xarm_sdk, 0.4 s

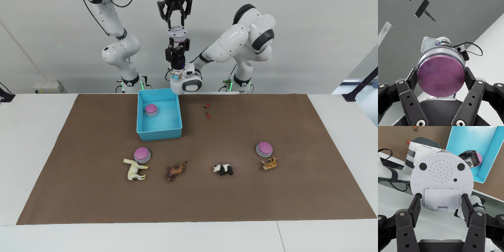R 240 -56 512, 1 1 -100, 37 -93 -1, 59. L 259 -49 479, 3 3 100, -75 66 0, 79. Camera 1052 -27 891, -58 3 -81, 2 100 2
right.set_servo_cartesian([239.7, -56.0, 511.7, -179.7, -0.9, 21.8])
right.set_gripper_position(571)
left.set_servo_cartesian([259.1, -48.9, 479.2, 0.0, 2.3, 48.6])
left.set_gripper_position(769)

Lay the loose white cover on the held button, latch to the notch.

right.set_servo_cartesian([243.7, -56.9, 519.0, -179.9, -0.4, 21.3])
right.set_gripper_position(185)
left.set_servo_cartesian([259.0, -49.0, 479.3, -0.1, 2.3, 48.6])
left.set_gripper_position(379)
